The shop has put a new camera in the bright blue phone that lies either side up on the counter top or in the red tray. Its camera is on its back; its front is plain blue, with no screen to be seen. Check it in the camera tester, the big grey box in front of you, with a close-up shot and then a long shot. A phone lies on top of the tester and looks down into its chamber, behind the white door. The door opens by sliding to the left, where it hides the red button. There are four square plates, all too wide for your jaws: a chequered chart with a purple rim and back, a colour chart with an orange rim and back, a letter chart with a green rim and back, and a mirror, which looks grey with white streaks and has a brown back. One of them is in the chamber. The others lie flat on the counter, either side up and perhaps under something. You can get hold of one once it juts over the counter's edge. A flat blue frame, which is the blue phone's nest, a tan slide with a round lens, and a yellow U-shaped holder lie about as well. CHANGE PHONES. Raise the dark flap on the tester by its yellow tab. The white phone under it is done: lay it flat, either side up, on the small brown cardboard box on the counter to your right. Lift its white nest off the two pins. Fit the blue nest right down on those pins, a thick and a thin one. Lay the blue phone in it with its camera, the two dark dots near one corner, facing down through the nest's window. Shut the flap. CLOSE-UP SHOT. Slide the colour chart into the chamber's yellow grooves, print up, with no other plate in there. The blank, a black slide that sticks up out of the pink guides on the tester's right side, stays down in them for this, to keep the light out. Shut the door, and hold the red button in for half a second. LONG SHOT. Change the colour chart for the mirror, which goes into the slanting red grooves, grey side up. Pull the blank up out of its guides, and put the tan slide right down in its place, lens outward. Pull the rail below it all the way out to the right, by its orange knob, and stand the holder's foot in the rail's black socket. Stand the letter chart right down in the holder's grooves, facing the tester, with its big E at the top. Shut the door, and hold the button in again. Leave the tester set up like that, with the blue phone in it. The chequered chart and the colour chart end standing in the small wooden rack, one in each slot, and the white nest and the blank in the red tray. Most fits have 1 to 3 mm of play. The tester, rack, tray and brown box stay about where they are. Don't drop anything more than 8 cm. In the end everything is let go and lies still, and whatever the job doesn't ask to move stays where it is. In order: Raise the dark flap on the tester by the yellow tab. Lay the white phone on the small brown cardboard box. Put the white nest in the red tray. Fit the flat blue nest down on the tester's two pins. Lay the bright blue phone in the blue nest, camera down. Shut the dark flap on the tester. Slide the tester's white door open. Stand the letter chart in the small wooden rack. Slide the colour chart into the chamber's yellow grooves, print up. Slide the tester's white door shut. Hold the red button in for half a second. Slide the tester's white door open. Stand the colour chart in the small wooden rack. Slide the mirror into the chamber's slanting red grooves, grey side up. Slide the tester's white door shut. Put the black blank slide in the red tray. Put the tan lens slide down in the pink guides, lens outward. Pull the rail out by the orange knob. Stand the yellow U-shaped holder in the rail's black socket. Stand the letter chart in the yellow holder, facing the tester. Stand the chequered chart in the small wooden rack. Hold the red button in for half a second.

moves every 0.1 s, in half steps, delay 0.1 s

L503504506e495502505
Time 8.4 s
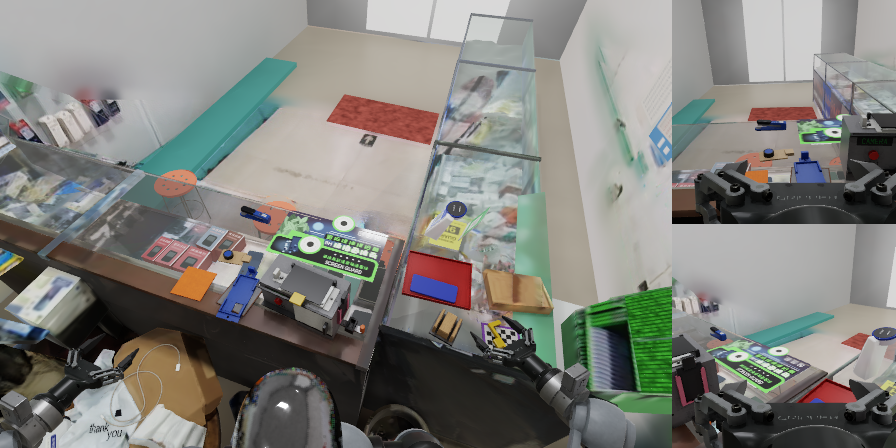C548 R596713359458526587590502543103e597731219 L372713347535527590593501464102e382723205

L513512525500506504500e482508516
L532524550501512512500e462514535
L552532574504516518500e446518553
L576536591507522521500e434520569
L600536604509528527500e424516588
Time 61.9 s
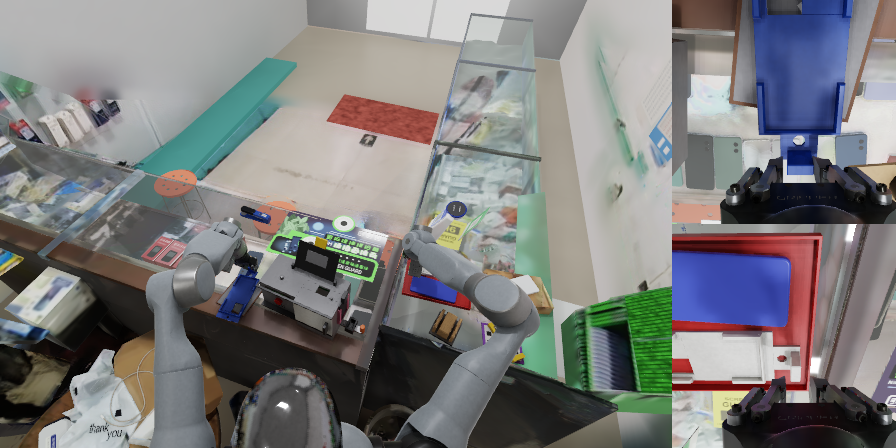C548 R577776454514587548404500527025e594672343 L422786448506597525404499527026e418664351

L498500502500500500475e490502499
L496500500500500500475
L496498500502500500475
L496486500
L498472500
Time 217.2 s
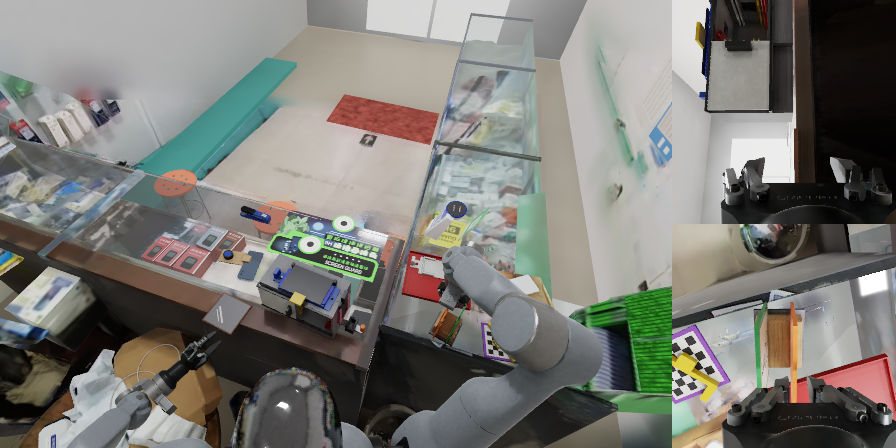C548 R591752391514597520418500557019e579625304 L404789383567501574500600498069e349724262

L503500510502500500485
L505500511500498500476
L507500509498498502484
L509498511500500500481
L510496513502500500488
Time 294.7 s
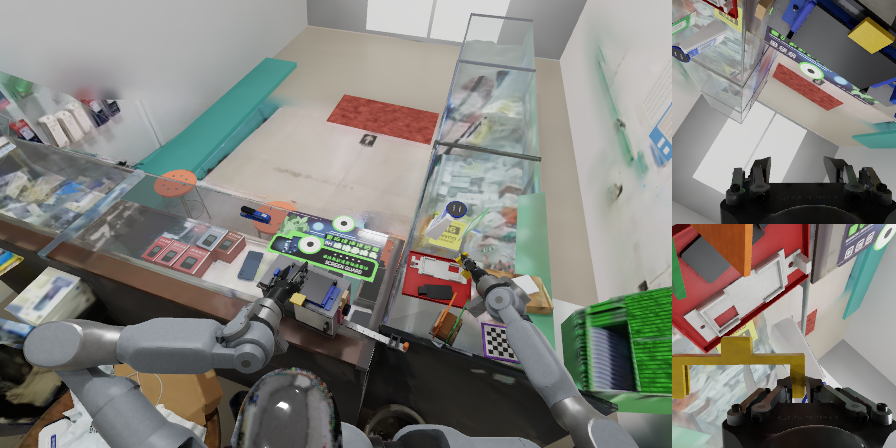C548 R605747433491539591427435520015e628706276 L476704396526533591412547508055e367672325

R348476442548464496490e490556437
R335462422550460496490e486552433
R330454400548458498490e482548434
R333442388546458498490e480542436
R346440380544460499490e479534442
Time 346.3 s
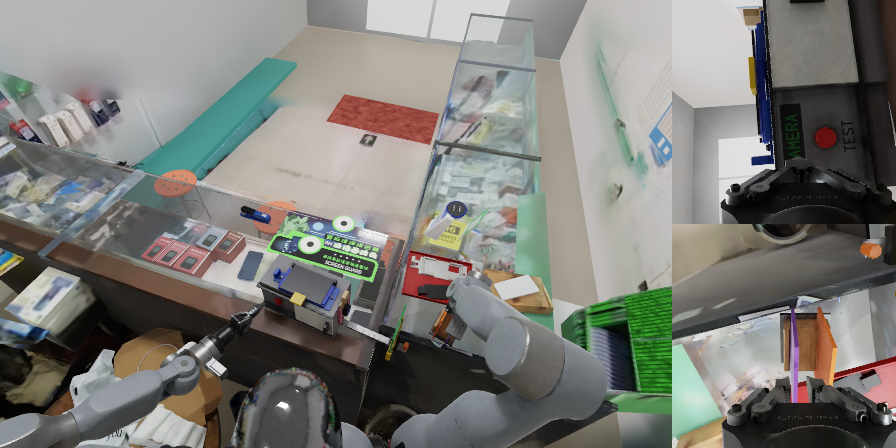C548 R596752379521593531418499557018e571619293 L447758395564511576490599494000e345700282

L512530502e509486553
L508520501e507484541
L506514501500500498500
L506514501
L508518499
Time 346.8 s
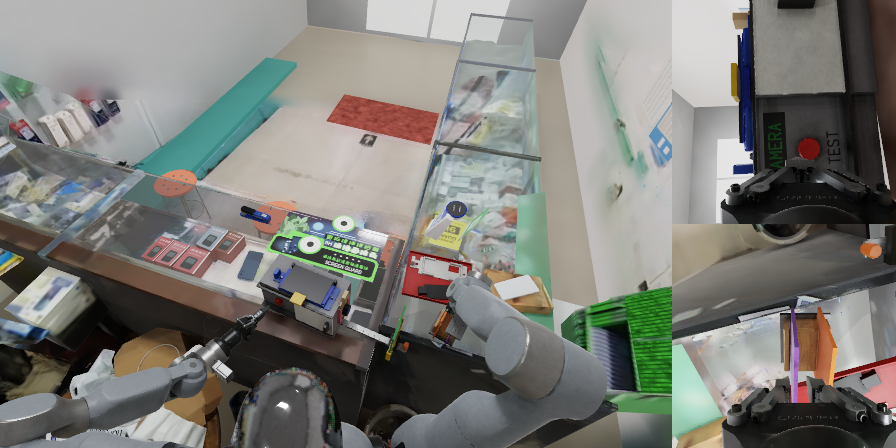C548 R596752379521593531418499557018e571619293 L449762396564510576493600493000e346698291

L506516499498500498500
L506514499
L506514499e508490529
L506512501500502498500e508488531
L504508501
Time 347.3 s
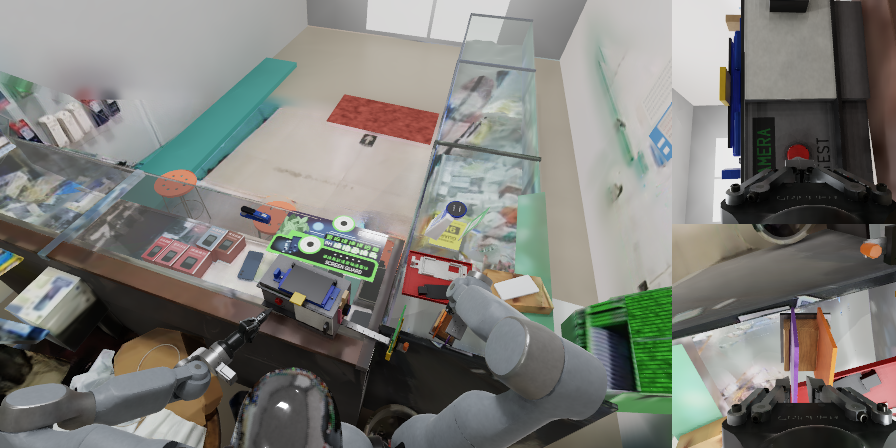C548 R596752379521593531418499557018e571619293 L451765396564509576494600493000e347698296

L500506502
L500506498
L502504498
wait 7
L504500514
L509500523
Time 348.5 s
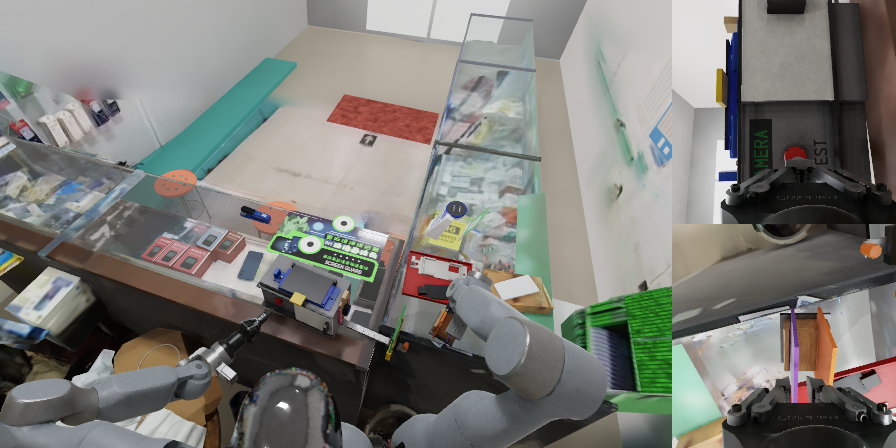C548 R596752379521593531418499557018e571619293 L451766396564510576495600492000e348698299

L509498525
L504498514
L503498512
L504498514e509488523
L506496515e509488525
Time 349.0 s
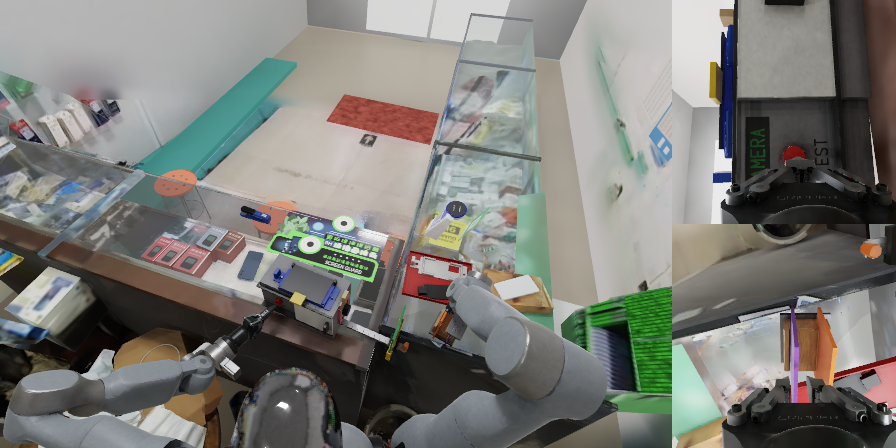C548 R596752379521593531418499557018e571619293 L453766400565509576495600492000e350697303

L501498512
L501498510
L503496512
L506496513
L503496510
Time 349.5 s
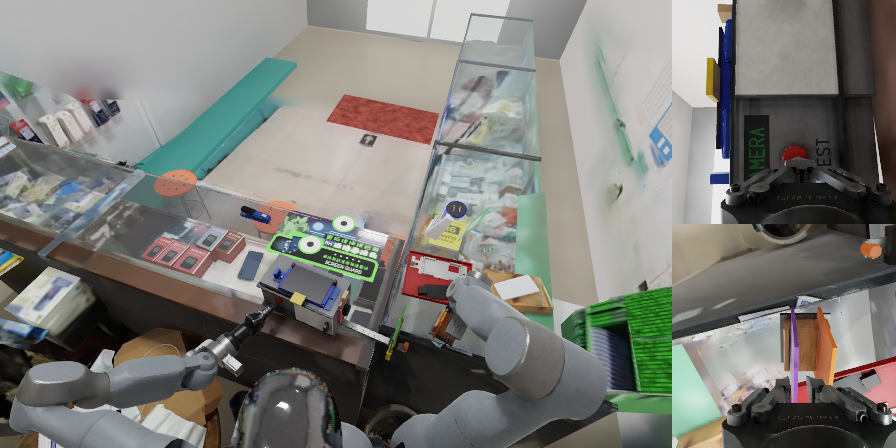C548 R596752379521593531418499557018e571619293 L454767403565510576495600492000e351696307

L501496506
L500496504e503492508
L500496504e503492508
L500496504
L500496504
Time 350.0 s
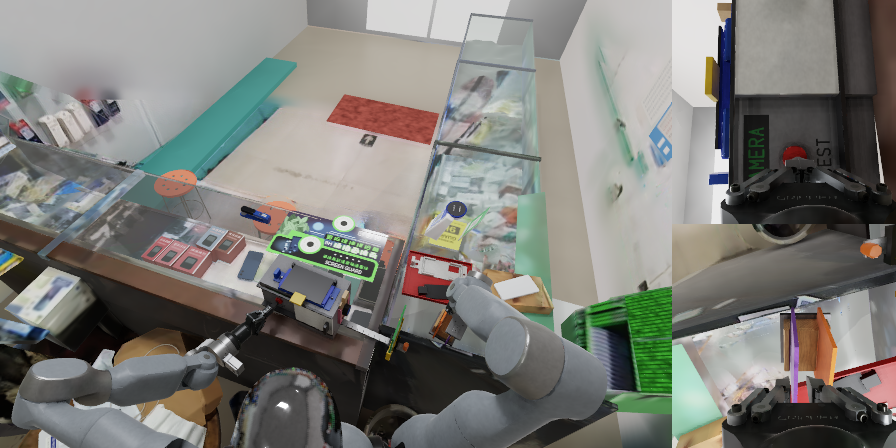C548 R596752379521593531418499557018e571619293 L454767403565509576495600492000e351696307

L500496504
L500496504
L500496504
L500496504
L500496504
L500496504
L500496504
L500496504
L500496504
L500496504
L500496504
L500496504
L500496504
L500496504
L500496504
L490496483
L481494464
L472494451500500500526
L474496453498500500526
L477496461498500498521
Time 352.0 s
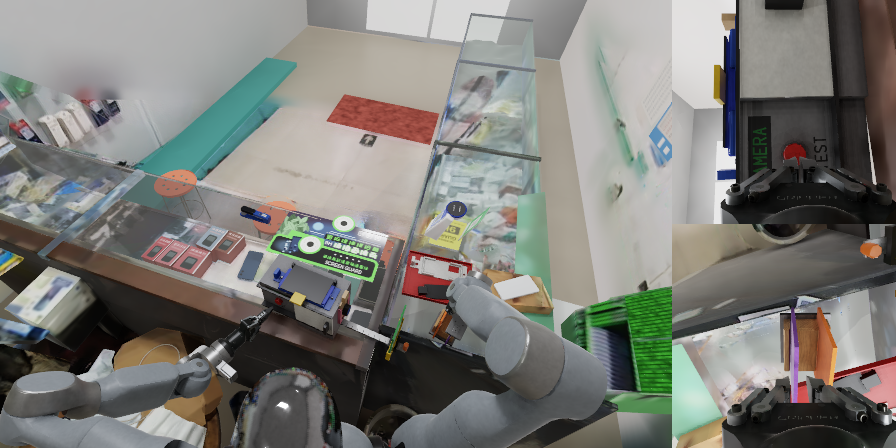C548 R596752379521593531418499557018e571619293 L449766395564510576493599492020e349696299

L484496468500502498506
L487498475
L488498481500500500525
L492496485500500500524
L492496487500500498517
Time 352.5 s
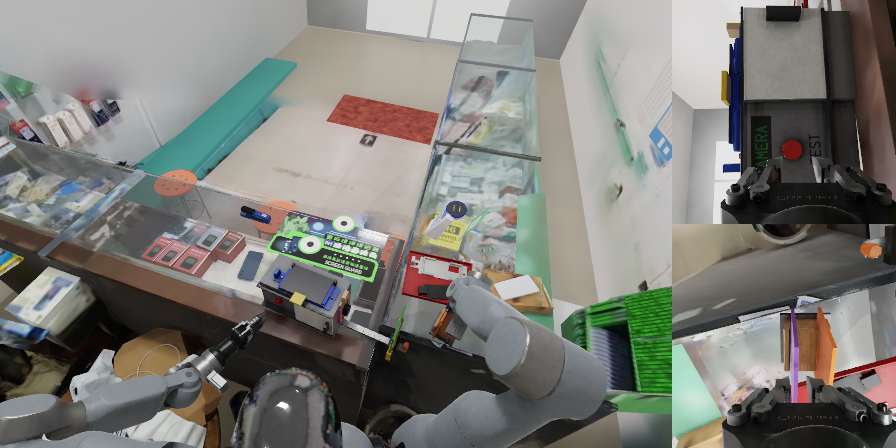C548 R596752379521593531418499557018e571619293 L445766390565510576494600492046e346696289

L495496489
L493498489
L495496489
L495498489
L497496492
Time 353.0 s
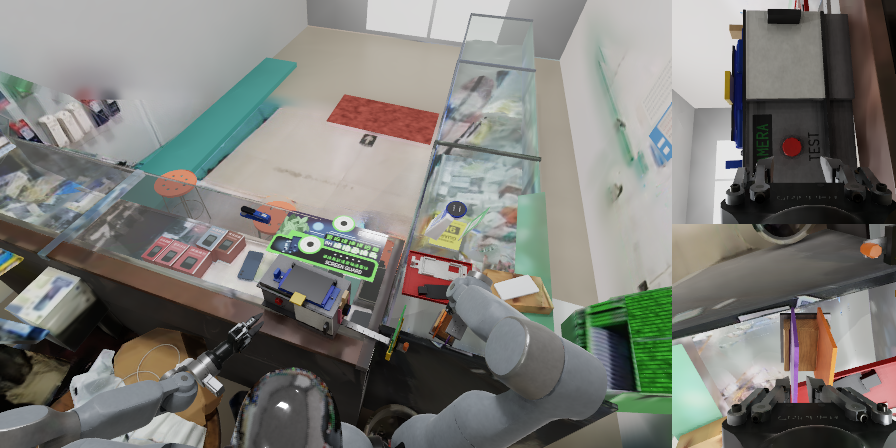C548 R596752379521593531418499557018e571619293 L444766387565509576494600493049e345697284

L499498494
L501498496
hold
hold
hold
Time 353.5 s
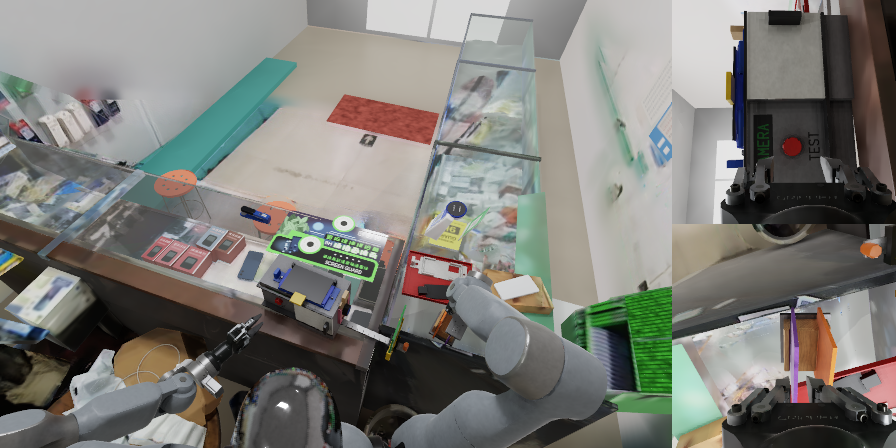C548 R596752379521593531418499557018e571619293 L443765387565509576495600492049e345698282

hold
hold
hold
hold
hold
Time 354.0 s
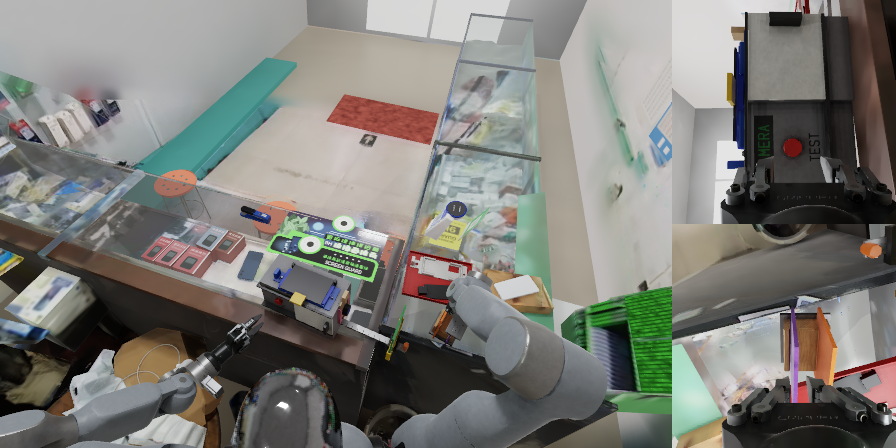C548 R596752379521593531418499557018e571619293 L443765387565509576495600492049e345698282

hold
hold
hold
hold
hold
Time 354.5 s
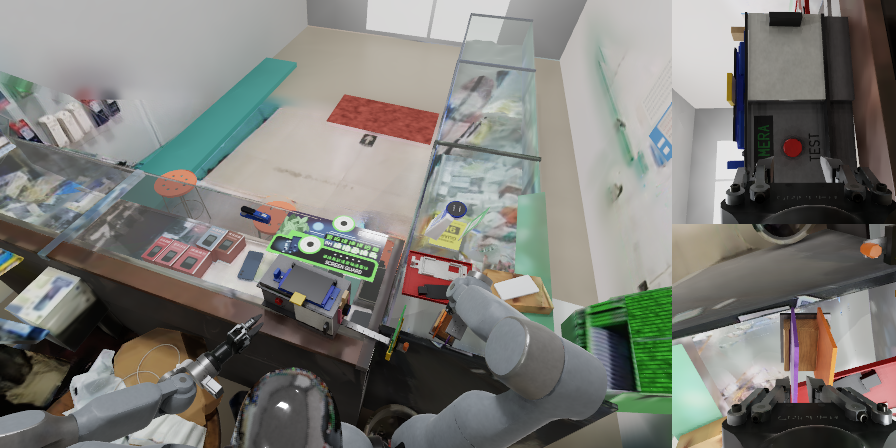C548 R596752379521593531418499557018e571619293 L443765387565509576495600492049e345698282

done
